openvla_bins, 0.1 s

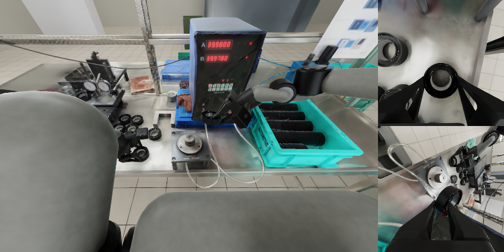R 100 -23 456, -67 48 57, -67 -72 -19, 26. L -212 117 574, 42 57 71, 20 70 -69, 66. Base. Camera 519, 0 -69 -72

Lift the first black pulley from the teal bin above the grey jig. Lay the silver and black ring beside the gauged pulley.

119 132 131 137 121 119 0 129 128 128 128 129 128 71 128 128 128
